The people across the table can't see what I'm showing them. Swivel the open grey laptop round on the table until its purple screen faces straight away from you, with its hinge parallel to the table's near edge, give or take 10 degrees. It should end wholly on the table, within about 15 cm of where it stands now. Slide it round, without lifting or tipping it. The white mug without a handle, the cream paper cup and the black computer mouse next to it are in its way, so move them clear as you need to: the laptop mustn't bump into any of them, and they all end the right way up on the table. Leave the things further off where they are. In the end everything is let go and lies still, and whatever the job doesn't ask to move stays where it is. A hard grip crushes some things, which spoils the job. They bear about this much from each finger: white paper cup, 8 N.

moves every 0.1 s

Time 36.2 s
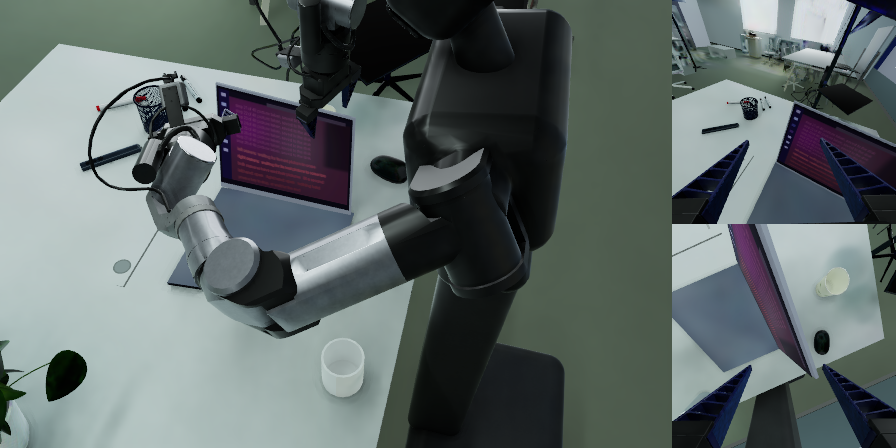C550 R498695487494599516562491578103e534620530 L435687479493530595598483512103e476654357

R480470521496502501500e514481504 L500495460485508493500
R471476532495503501500e517486506 L517498461478507496500
R471484531495504500500 L534503474478505499500e495464484
R475490524495503500500 L538506485481501500500e498470488
R479494519496502501500 L541506495486499500500
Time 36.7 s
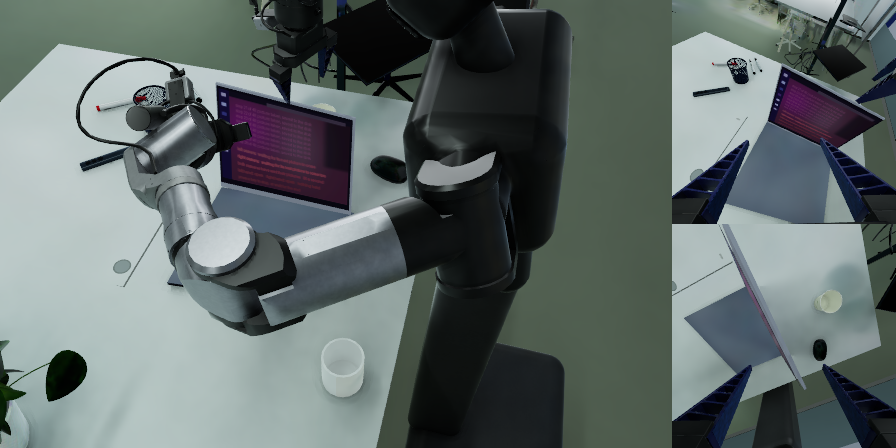C550 R487686498494599508564497577103e539615532 L445688465502559581597480513103e473639351

R482496515497502501500 L534505497488497500500
R483497511497502500500 L532505500490496499500
R484498509496501500500 L529505502491494500500
R484499509497501500500 L529505504492493499496
R484500509497501501500 L530505506493493498500
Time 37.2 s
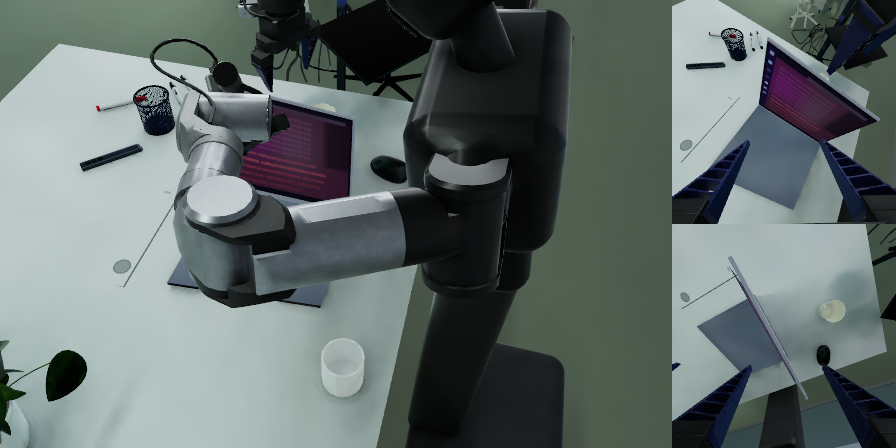C550 R477684505493600502565503576103e536616531 L462691465494573568594481530101e472627356

R484500508497501501496e494498496 L530505508493491496500e498497520
R483500508496501500500e492498495 L531505510493489495500e498500525
R480501508497501500500 L534504515494486493500
R478501509497501501500 L536504517494483491500
R478501508496501501500 L536504518493482488500
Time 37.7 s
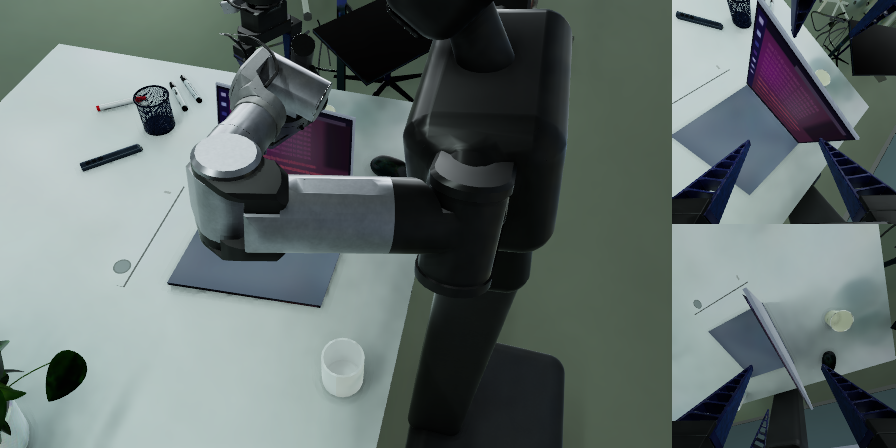C550 R467684509492600496565508575100e531617528 L480694472489583555578473557100e472625372

R478501507496501501500 L533503520494480487500
R479501505497501501500 L529500521495479486500
R480501504497501500500 L528500520494480485500
R482500503 L525499520494480485500
R483500503498500500500 L524498520494480485500
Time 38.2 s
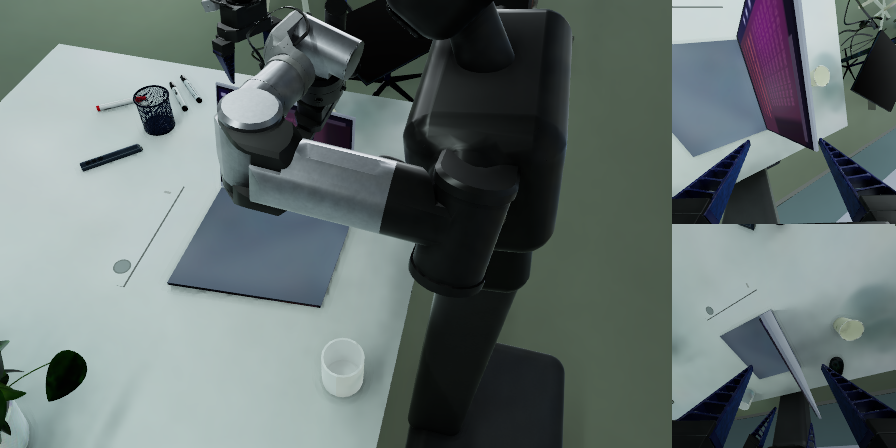C550 R457685510492599490565513575100e523619522 L496695482495591541542465584100e476626391

R487500503 L517497514495485488500e510507524
R492501502 L511497510496490491500e508506516
R496500501 L505499505498494495500
L500499502
hold
